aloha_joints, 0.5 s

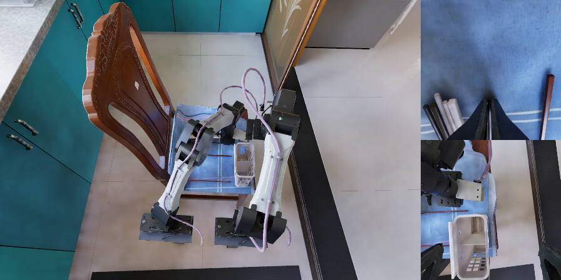R joints -13 75 90 -77 -6 -11, 282 -201 311, 46 -1 -89, -3 -100 0, 90. L joints -30 136 107 -60 3 64, 393 -90 27, 0 -6 -100, -100 8 0, 4. Camera -140 -36 970, 50 3 -87, 6 -100 0
[-0.528, 2.379, 1.876, -1.044, 0.056, 1.122, 0.04, -0.233, 1.314, 1.571, -1.352, -0.096, -0.185, 1.00]

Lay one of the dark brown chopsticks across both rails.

[-0.527, 2.388, 1.955, -1.119, 0.068, 1.124, 0.00, -0.233, 1.314, 1.571, -1.352, -0.096, -0.185, 1.00]
